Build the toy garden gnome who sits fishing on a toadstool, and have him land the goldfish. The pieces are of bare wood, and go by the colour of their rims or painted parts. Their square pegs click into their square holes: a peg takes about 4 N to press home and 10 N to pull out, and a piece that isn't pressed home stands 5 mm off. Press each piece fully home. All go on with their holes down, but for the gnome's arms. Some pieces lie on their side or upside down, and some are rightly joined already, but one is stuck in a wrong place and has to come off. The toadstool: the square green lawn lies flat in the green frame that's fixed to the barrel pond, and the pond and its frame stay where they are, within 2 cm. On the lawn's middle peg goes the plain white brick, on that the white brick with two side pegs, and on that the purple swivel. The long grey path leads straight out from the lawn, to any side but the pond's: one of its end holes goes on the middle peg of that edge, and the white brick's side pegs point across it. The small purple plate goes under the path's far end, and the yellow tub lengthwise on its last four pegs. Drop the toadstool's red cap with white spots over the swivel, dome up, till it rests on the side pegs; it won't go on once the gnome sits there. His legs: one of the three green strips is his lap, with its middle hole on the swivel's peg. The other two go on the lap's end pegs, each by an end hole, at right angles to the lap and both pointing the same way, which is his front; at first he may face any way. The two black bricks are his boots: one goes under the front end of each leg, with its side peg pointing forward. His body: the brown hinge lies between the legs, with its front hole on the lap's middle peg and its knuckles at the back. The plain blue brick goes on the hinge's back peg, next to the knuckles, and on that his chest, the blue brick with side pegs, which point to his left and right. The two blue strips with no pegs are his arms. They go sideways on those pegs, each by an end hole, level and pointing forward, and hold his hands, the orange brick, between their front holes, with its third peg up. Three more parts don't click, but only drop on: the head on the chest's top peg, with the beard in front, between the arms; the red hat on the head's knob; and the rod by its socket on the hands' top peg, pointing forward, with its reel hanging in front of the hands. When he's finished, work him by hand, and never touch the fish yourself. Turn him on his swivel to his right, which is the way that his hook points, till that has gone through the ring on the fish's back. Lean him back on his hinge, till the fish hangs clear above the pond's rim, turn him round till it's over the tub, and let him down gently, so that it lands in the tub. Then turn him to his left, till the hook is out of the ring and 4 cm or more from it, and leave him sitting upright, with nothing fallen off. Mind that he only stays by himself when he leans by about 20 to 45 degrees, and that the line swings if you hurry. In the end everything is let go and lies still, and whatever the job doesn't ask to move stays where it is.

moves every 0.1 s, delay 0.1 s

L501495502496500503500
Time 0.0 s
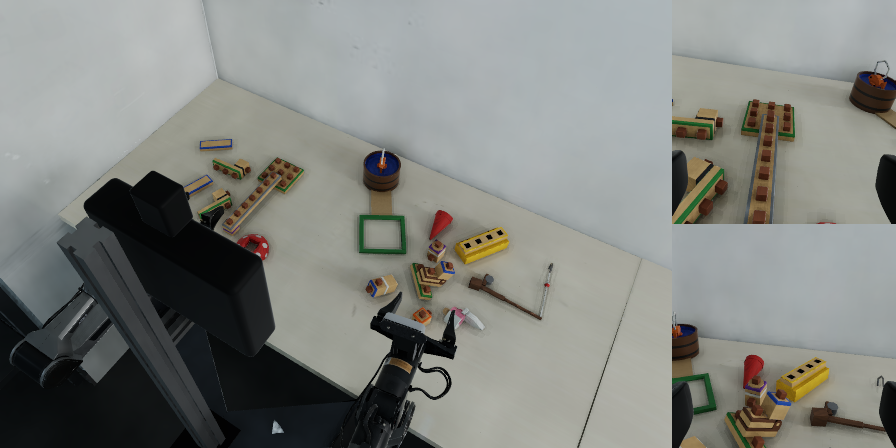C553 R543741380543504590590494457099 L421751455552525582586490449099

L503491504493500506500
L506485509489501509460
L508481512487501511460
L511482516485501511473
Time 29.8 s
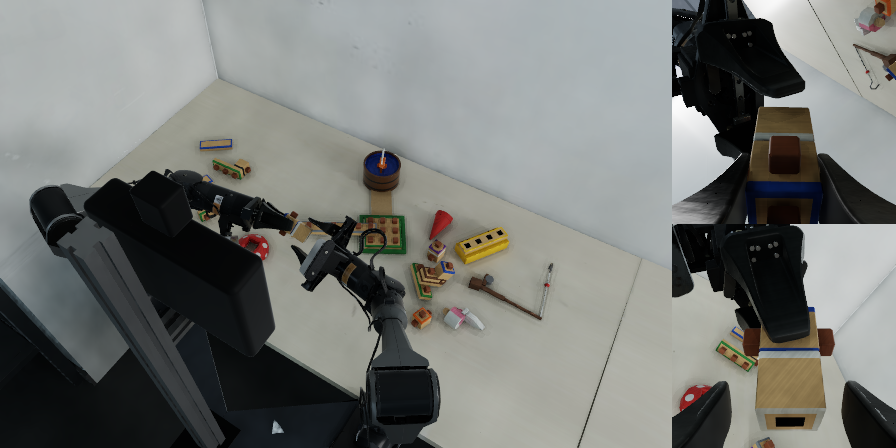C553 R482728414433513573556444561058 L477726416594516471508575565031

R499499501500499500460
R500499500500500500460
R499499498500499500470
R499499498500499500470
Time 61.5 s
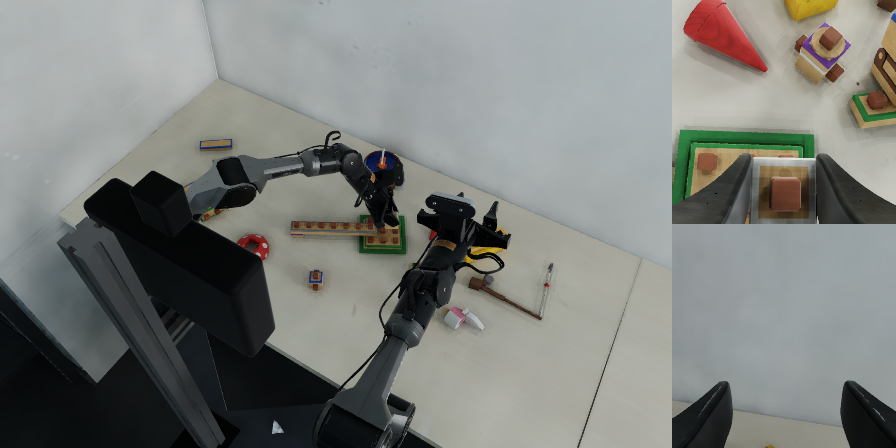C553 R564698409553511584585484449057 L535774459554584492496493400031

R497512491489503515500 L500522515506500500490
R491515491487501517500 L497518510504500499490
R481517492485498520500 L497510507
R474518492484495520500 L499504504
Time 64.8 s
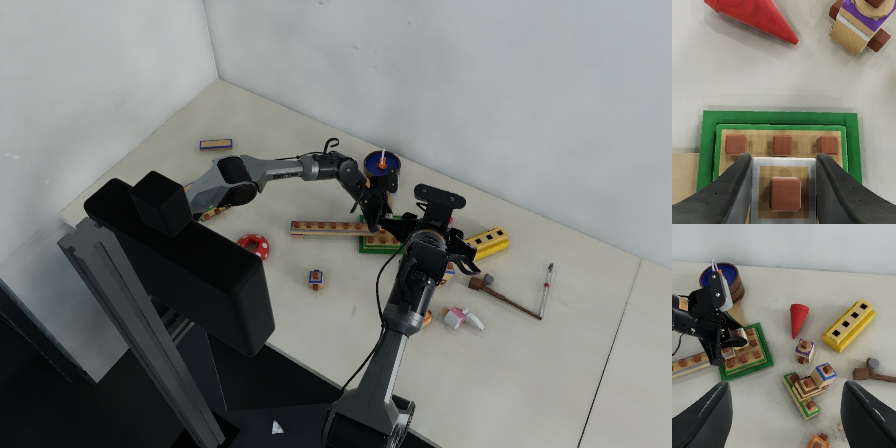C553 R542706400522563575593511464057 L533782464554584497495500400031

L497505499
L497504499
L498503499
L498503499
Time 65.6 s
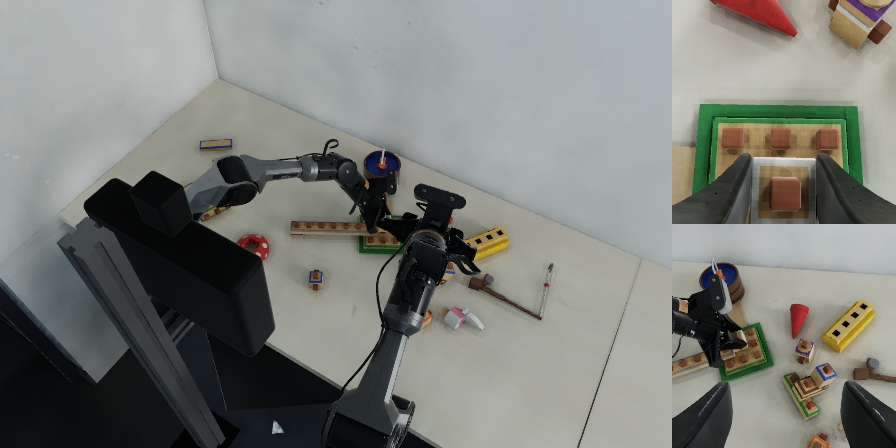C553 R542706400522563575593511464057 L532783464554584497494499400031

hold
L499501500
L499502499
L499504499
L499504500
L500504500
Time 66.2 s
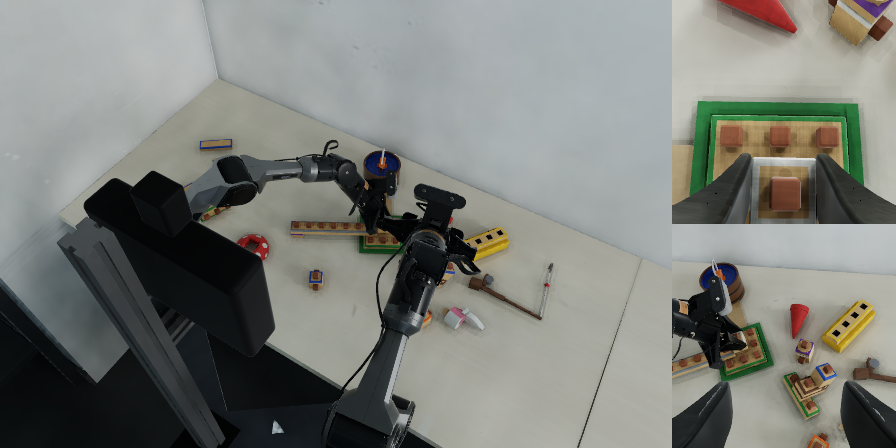C553 R542706400522563575593511464057 L532784464554584496494499400031

L500505500
L500506500
L500507500
L499506500
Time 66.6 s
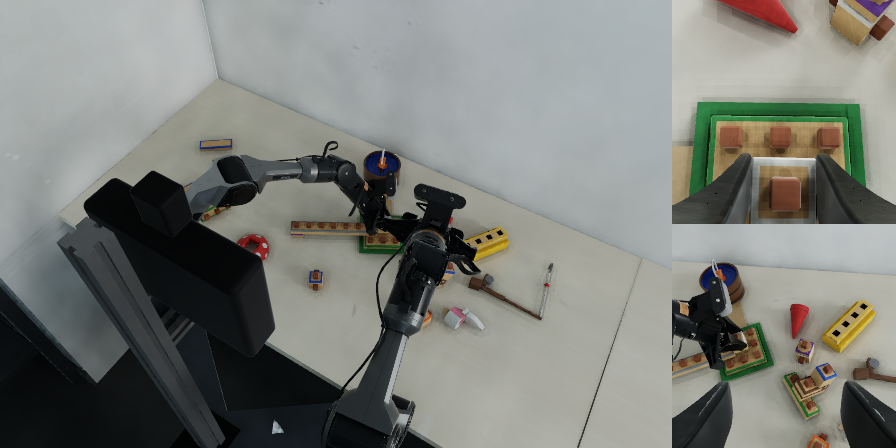C553 R542706400522563575593511464057 L532784464554584497494500400031

L499506500
L499506500
L499505500
L499505500
L499505500
L499505500
L499504500
L499504500
L499504499
L499504499
L499504500
L499503500
L499503500
L499503499
L499503500
L499503500
L499502499
L499502499
L499502500
L499502500
L499502499
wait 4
L500496500
L500491500
L502490499
L503489498
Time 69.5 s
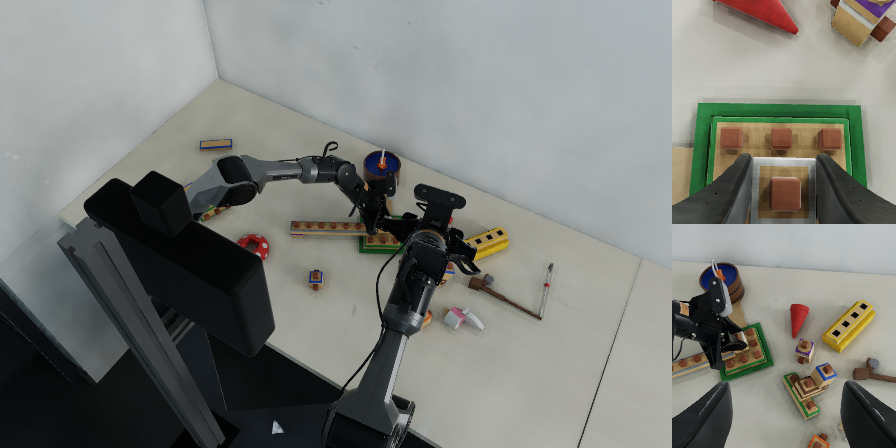C553 R542706400522563575593511464057 L532785464555584497495500400031

L502489498
L502489499
L501490500
L500492501
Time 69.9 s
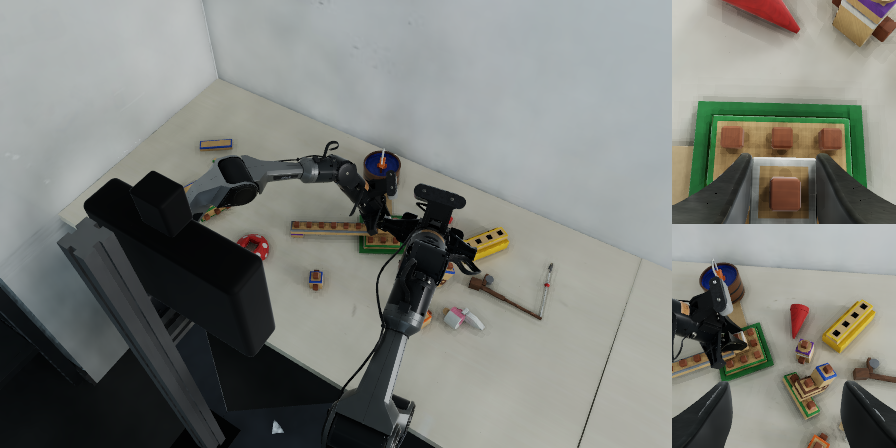C553 R542706400522563575593511464057 L532785464554584497495499400031

L500492500
L501492500
L501492499
L501491499
L501492499
L501491500
L500492500
L500492500
L501493500
L501493500
L502493501
L503493501
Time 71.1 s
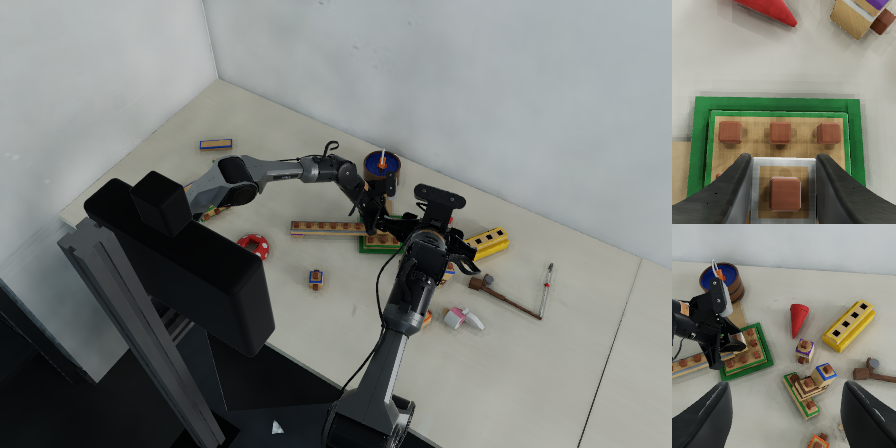C553 R542706400522563575593511464057 L531785464553585496494499400031

L503493501
L503494501
L502495501
L502496501
L501497501
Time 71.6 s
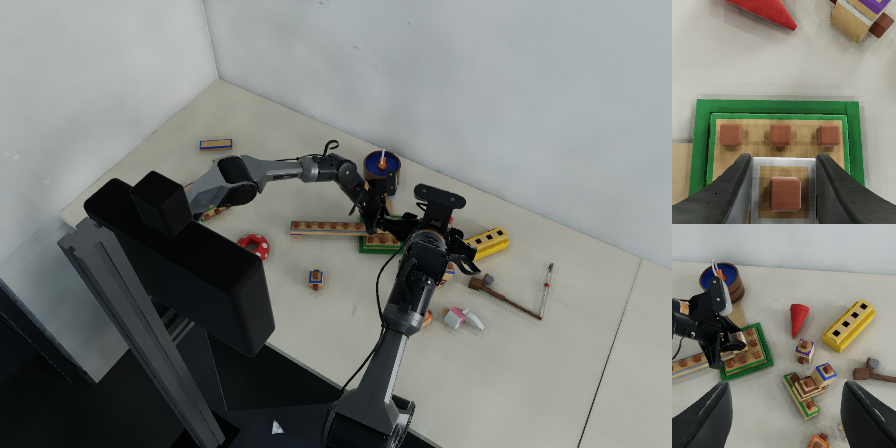C553 R542706400522563575593511464057 L531784464553585496494499400031

L501498501
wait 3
L500501500
L500502499
L500503500
L499504500
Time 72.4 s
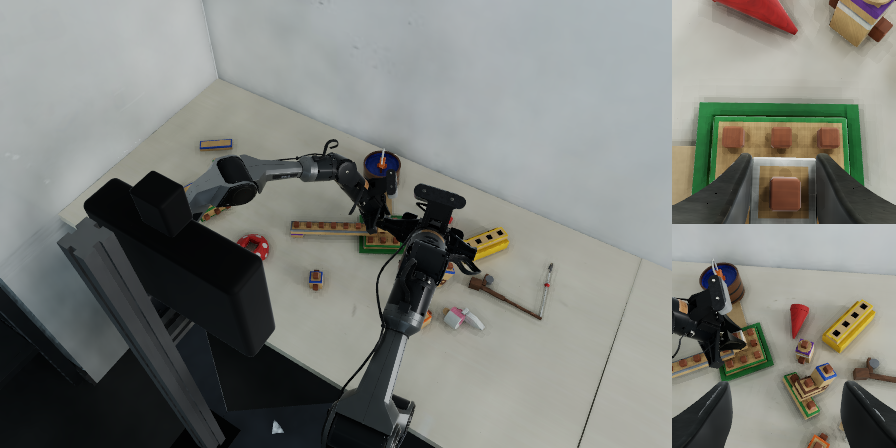C553 R542706400522563575593511464057 L532783464554584497494500400031

L498507500
L498509499
L499508497
L500507496
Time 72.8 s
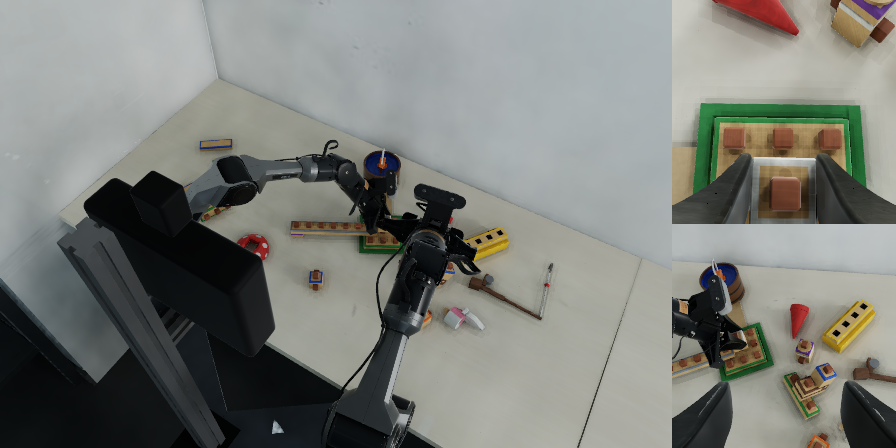C553 R542706400522563575593511464057 L532784464554584497494500400031

L499507496
L499507497
L498507499
L497507502
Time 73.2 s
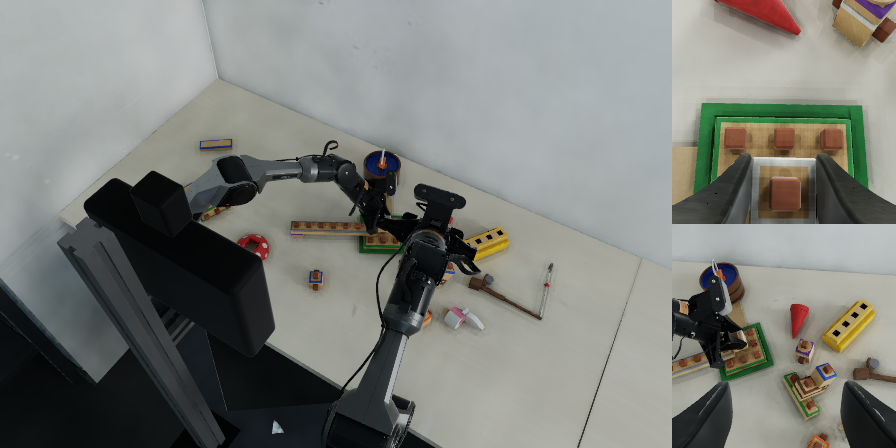C553 R542706400522563575593511464057 L532784464554584497495500400031

L497507501
L497507500
L498507500
L498508498
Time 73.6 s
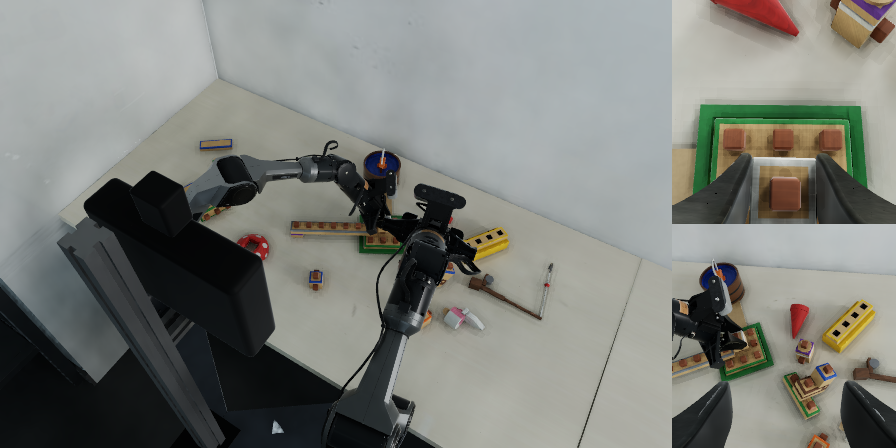C553 R542706400522563575593511464057 L532784464555584497494500400031

L499509496
L499509496
L498510498
L498510498
L498509498
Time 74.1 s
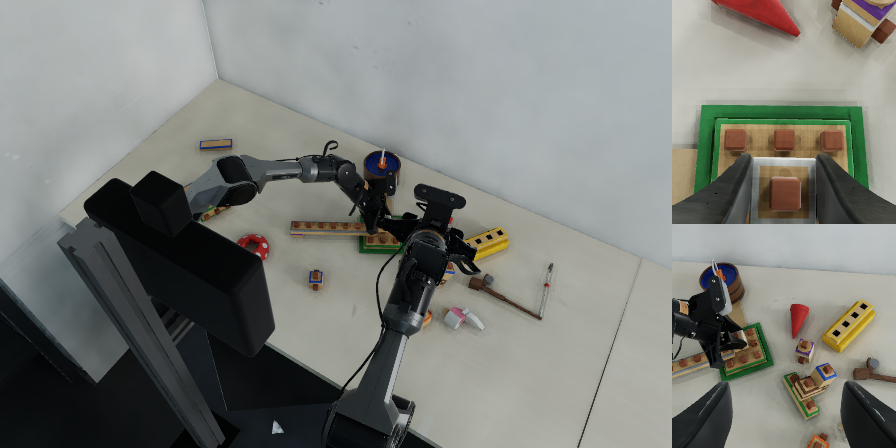C553 R542706400522563575593511464057 L532784464555584497494501400031

L498509498
L498509498
L498508498
L499507499
L499506499
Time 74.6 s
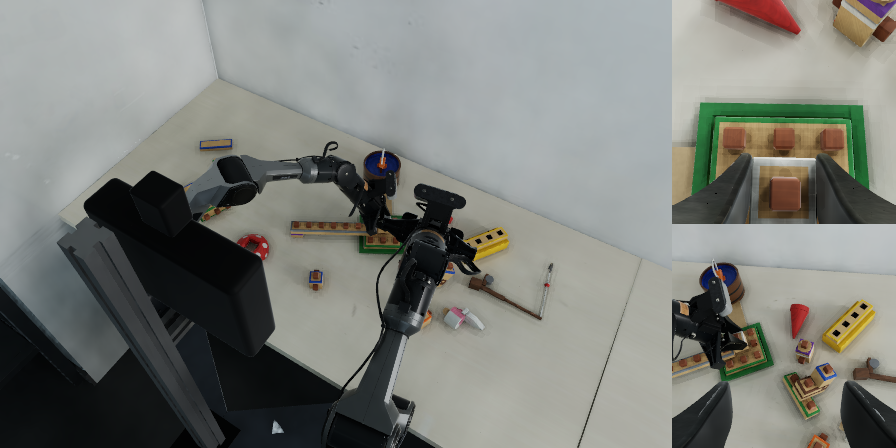C553 R542706400522563575593511464057 L532785464555584497495500400031

L498505499
L498505498
L498505499
L498505499
L498504499
L498504499
L498504499
L499504499
L499503499
L499503499
L499503499
L499503499
L499503499
L499503499
L499502499
L499502499
L499502499
L499502499
L499502499
L499502499
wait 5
L500497499
L500491499
L501490499
L502488499
L503488499
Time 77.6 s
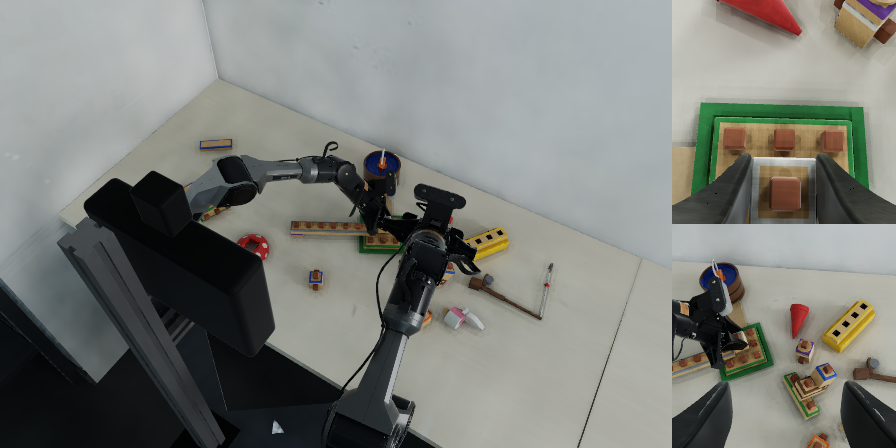C553 R542706400522563575593511464057 L532785464555584498496500400031

L503488500
L503490501
L502491501
L502491501
L502491501
L501491500
L501491500
L501491500
L501492500
L502492501
L502492501
L502493501
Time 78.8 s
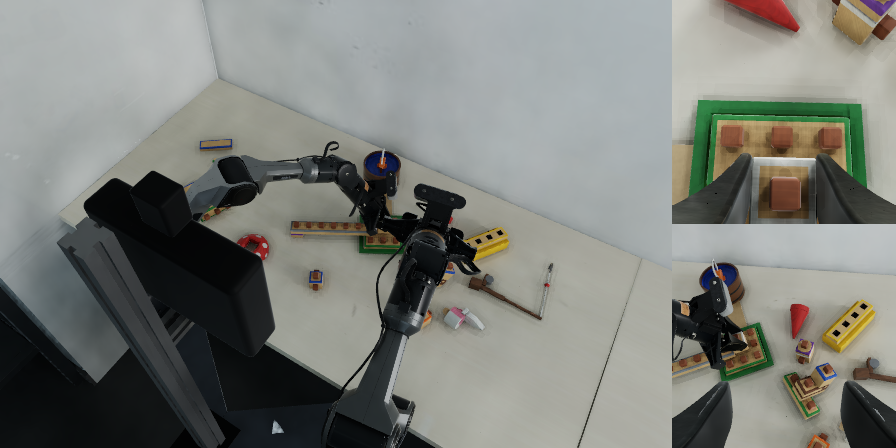C553 R542706400522563575593511464057 L532785464554584497495499400031

L502493502
L502494502
L502494501
L502495502
L502495502
